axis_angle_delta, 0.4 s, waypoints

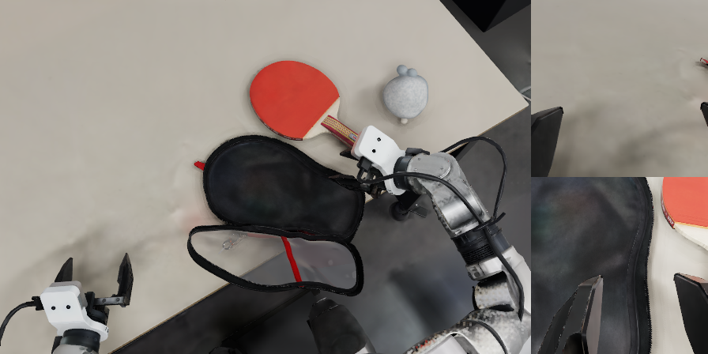R 295 -261 67, 67 44 -60, 53 -85 -2, 40. L 362 139 84, 81 -50 -31, -49 -86 11, 82. Camera 110 3 844, 29 -18 -94, -54 -84 0

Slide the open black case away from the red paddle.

right position: 0.1 -0.3 -3.6; rotation: -0.56 0.65 0.51 3.8; gripper: 4.0
left position: 0.0 0.0 0.0
